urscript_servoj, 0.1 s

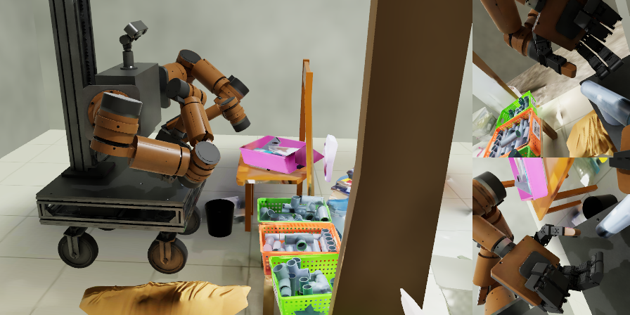R joints 164 -95 42 103 112 -119 58, 154 -156 299, 20 85 -49, 90 3 43, 57, tips -93 -72 150, -108 -132 156, -84 -149 152, -37 -90 42, -19 -109 35. L joints -152 -97 -39 54 -104 -105 -19, 132 -22 299, 25 -79 -56, -94 -34 5, 57, tips -96 73 150, -108 132 156, -83 149 151, -36 90 43, -18 109 35. Camera 568 -1835 973, -10 93 -34, 99 11 0
servoj([2.8587, -1.6630, 0.7279, 1.7939, 1.9620, -2.0839, 1.0038]) # right
rq_move(158) # right
set_thumb([-0.093, -0.072, 0.150]) # right
set_index([-0.108, -0.132, 0.156]) # right
set_middle([-0.084, -0.149, 0.152]) # right
set_ring([-0.037, -0.090, 0.042]) # right
set_little([-0.019, -0.109, 0.035]) # right
servoj([-2.6527, -1.7002, -0.6826, 0.9422, -1.8236, -1.8358, -0.3314]) # left
rq_move(159) # left
set_thumb([-0.096, 0.073, 0.150]) # left
set_index([-0.108, 0.132, 0.156]) # left
set_middle([-0.083, 0.149, 0.151]) # left
set_ring([-0.036, 0.090, 0.043]) # left
set_little([-0.018, 0.109, 0.035]) # left

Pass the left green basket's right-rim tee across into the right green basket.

rq_move(160) # right
set_ring([-0.037, -0.091, 0.042]) # right
servoj([-2.6661, -1.7327, -0.6851, 0.8621, -1.8025, -1.8398, -0.2837]) # left
rq_move(160) # left
set_middle([-0.083, 0.148, 0.151]) # left
set_ring([-0.037, 0.090, 0.043]) # left
